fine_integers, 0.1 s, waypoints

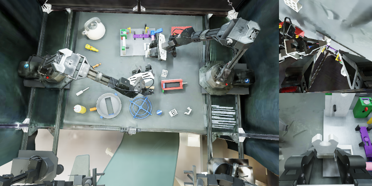R 141 -69 37, -4 70 -72, 100 7 2, 37. L 45 -49 71, 79 -24 -57, -14 83 -54, 50. Camera -291 -28 1016, 18 0 -98, 4 -100 0
14146,-6915,3719,-16975,-18293,-7072,3739,4511,-4898,7125,-4635,21813,-5624,4958

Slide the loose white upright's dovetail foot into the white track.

14798,-6892,3737,-16929,-18208,-6944,0,4569,-4798,7221,-4510,21892,-5570,5022
